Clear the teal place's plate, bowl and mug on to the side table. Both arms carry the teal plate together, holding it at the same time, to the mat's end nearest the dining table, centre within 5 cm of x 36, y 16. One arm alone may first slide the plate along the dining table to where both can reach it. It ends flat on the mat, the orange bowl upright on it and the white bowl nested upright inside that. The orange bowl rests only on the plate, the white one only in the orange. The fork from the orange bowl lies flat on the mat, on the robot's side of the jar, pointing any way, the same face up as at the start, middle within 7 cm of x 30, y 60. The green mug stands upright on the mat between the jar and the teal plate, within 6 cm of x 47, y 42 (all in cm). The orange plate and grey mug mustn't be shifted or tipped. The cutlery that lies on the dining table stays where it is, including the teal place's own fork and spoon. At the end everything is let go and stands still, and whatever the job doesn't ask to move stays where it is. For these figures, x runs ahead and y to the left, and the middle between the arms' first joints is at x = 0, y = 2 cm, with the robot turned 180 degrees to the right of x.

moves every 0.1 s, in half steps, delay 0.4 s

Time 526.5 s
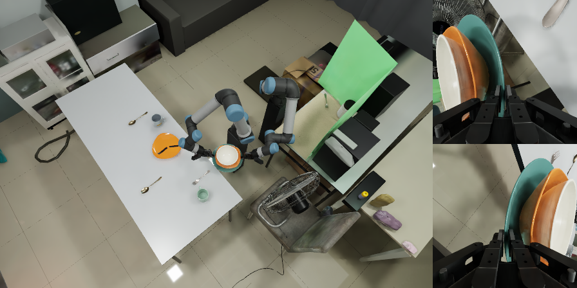C563 R554999473424565501435424500007 L497999476576564492436576506006

R531494509499496502493 L535500502500494500494
R527494508498496500493 L529500501
R527496508498496500493 L529500501500496500494
R527494508 L530500503500496500494
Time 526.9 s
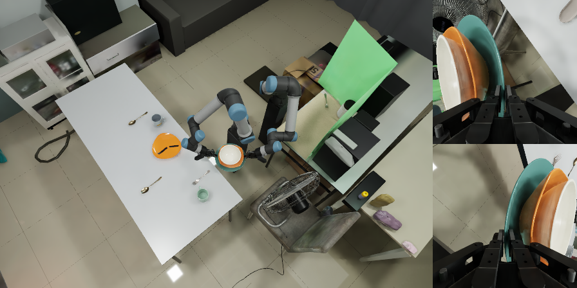C563 R561999475424565499435424499007 L503999476576564494436577504006

R531494509500496500493 L534500504
R531494511500496500493 L534500504500496500494
R531496511500494500493 L534500506500496498494
R531496511 L536500504501494498494
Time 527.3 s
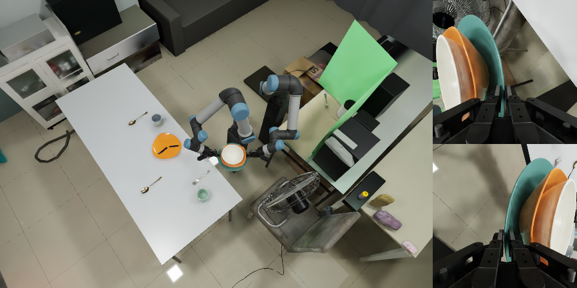C563 R565999476424564498436423498006 L507999476576565496436576503006

R531496511498496500493 L534500504
R529494509 L532500505500496500494
R529494509498496500493 L532500507500496500494
R529494509500496500493 L532500507
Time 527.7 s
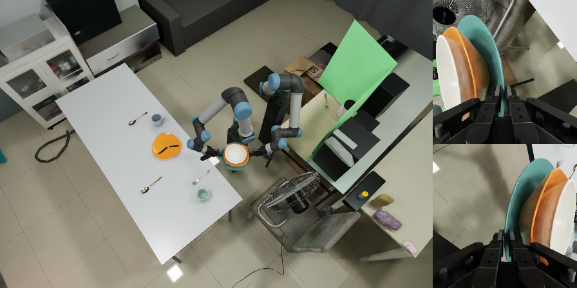C563 R571999478424564496436424495006 L513999477576564498436576501006

R532496513500494500493 L534502506500494500494
R530496513 L535502508
R532496513498496500493 L534500506500494500494
R531496511 L535500508
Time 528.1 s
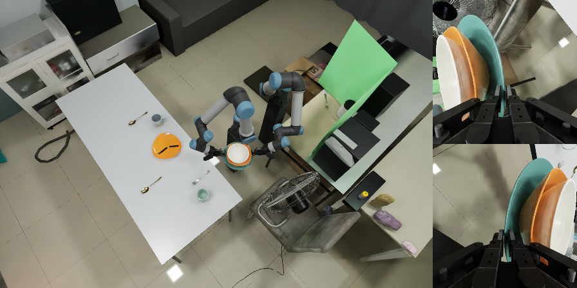C563 R576999480424564494436423495006 L518999478576564500436576500006

R532496513498496500493 L535500508501496498494
R530496513500496500493 L533502508500496498494
R530496513500494500493 L534500506500494498494
R530496513 L534500506
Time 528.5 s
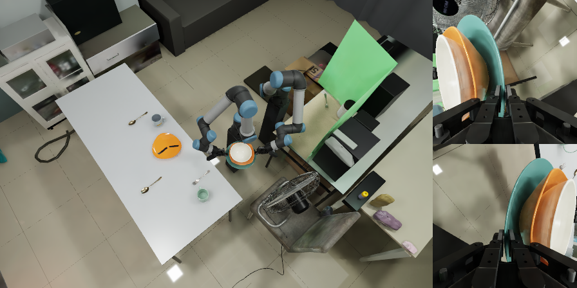C563 R581999483424564492436424493006 L524999479576565502435576498007

R532496513498496500494 L535500508502496500494
R532496513498496500494 L535500508
R530496513 L535500508502496500494
R530496513500496500494 L535500508500494500494
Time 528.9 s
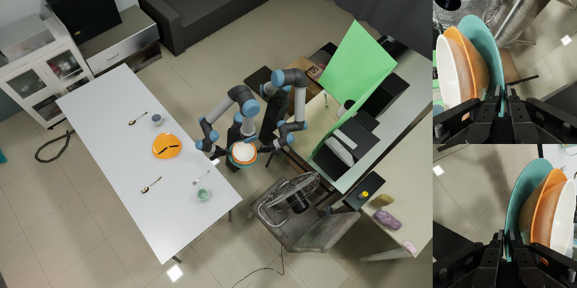C563 R586999485424564490436424491006 L529999480576564503436577496007

R530496513500496500494 L535500508
R532496513500494500494 L535500508
R532496513 L535500510500496498494
R530496513500496500494 L535502508
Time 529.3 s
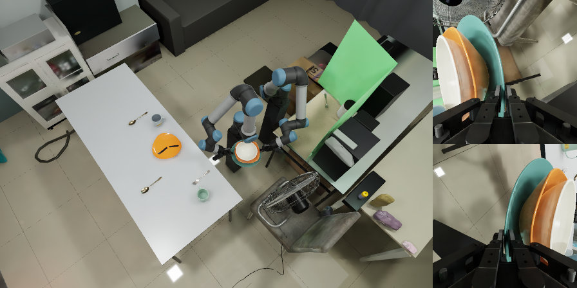C563 R592999488424564488437423490006 L535999481576565505436576496007

R530498513498496500494 L535502508500494500494
R530498515 L535500508
R532498515498496500494 L535500510502494500494
R532496513500496500494 L535500510
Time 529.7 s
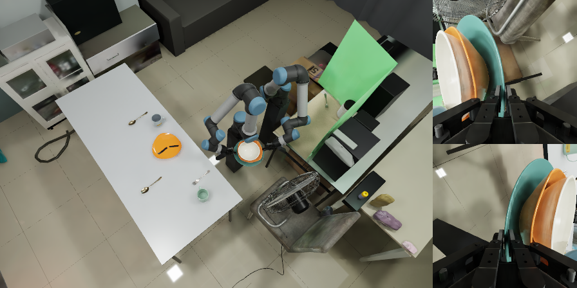C563 R597999491425564486437423488006 L540999482576565507436576494007

R532496513 L535500508501496498494
R530496513500496500494 L535500508500496498494
R530496515500496500494 L535500508
R530498515500494500494 L535500508500496500494
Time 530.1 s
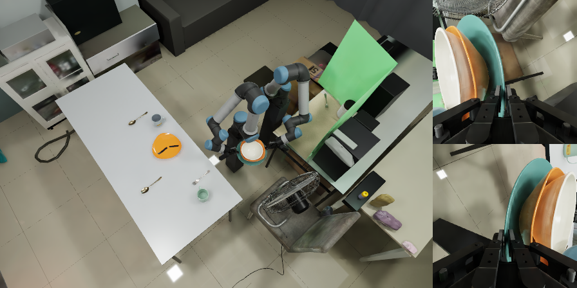C563 R603999493425564484437423487006 L546999483576565509436576492007

R532498515 L535500508502496500494
R530500515500496500494 L535500508
R532498513500496500494 L535500510500496498494
R530498515 L535500510500496498494
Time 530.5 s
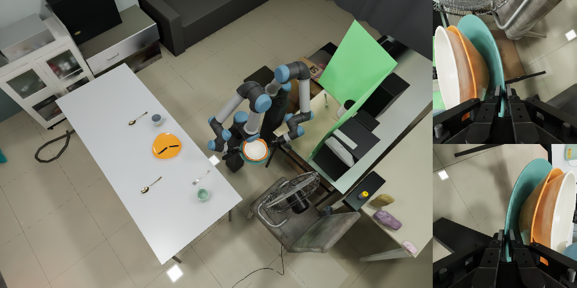C563 R608999496425564483438423485006 L551999485576565511436576490007

R532498515500496500494 L537500508500494498494
R530498515500496498494 L535500508
R530498513500494500494 L535500508500496500494
R530498513 L535500510
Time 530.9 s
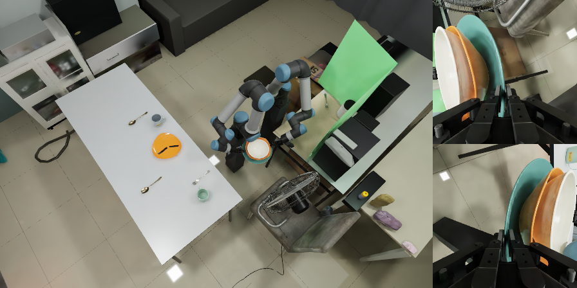C563 R613999498426564481438423483006 L557999486575565513436576489007

R530498515500496500494 L537500509502496500494
R530498515500496500494 L535502510501496498494
R530498515500494500494 L535502508501494498494
R530500515 L535500510
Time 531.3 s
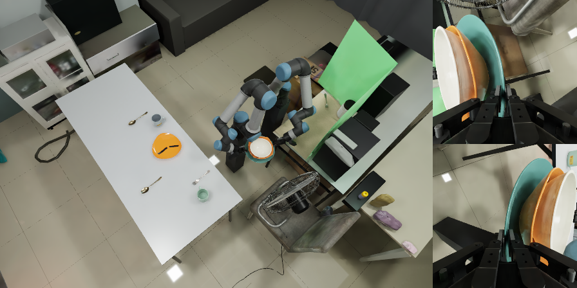C563 R619999501426564479438423482006 L562999487575565515437576487007

R530498515498496500494 L537500509500496500494
R530498513 L535500510500496500494
R530498513500496500494 L535500508
R528498514500496500494 L533500508502496500494
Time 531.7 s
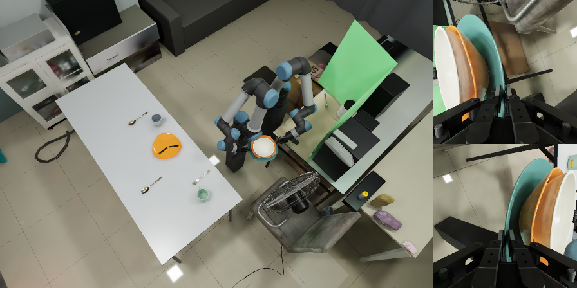C563 R624999503427564477439423480006 L568999488575564517437577485007

R530498515500494500494 L535500510
R530498515 L535500510501494498494
R530498515500496500494 L535500510
R530500515500496500494 L535502510501494498494
